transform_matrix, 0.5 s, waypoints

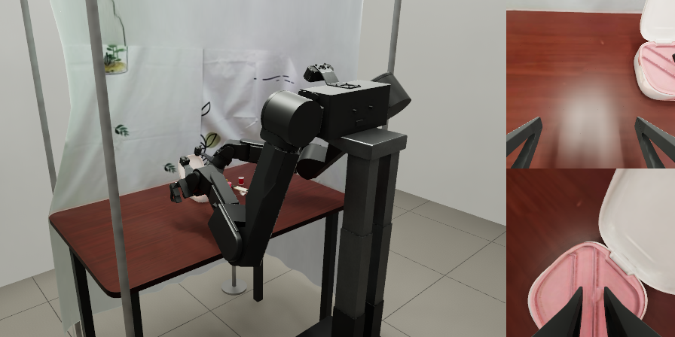R 580 89 58, 42 44 -79, 73 -69 0, 21. L 465 245 85, 76 0 -64, 0 -100 0, 96. Camera -768 982 699, 72 -61 -34, -65 -76 0
right matrix: 0.548 0.725 0.416 0.580 0.574 -0.688 0.444 0.089 0.609 -0.005 -0.793 0.058; gripper: 0.021
left matrix: 0.644 -0.005 0.765 0.465 -0.004 -1.000 -0.003 0.245 0.765 -0.001 -0.644 0.085; gripper: 0.096

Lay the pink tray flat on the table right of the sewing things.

right matrix: 0.560 0.720 0.409 0.577 0.582 -0.694 0.425 0.086 0.590 -0.001 -0.808 0.045; gripper: 0.022
left matrix: 0.641 -0.001 0.767 0.465 -0.003 -1.000 0.001 0.245 0.767 -0.003 -0.641 0.084; gripper: 0.100
